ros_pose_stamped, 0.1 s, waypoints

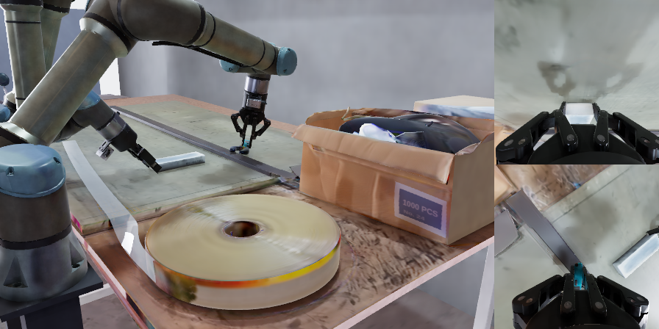R 705 62 79, -11 14 -98, -77 61 17, 19. L 425 188 17, 65 0 -76, 0 100 0, 60. Camera -106 -1026 422, 57 77 -30, 80 -60 0
right_pose: {position: {x: 0.7046, y: 0.0618, z: 0.0785}, orientation: {x: 0.431, y: -0.898, z: -0.087, w: 0.020}}
right_gripper: {position: 0.0187}
left_pose: {position: {x: 0.4251, y: 0.1878, z: 0.0171}, orientation: {x: 0.000, y: 0.939, z: 0.002, w: 0.344}}
left_gripper: {position: 0.0601}

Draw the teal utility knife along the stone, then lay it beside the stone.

right_pose: {position: {x: 0.6442, y: 0.0807, z: 0.0842}, orientation: {x: 0.526, y: -0.848, z: -0.070, w: 0.000}}
right_gripper: {position: 0.0000}
left_pose: {position: {x: 0.4249, y: 0.1880, z: 0.0180}, orientation: {x: -0.001, y: 0.941, z: -0.001, w: 0.340}}
left_gripper: {position: 0.0194}
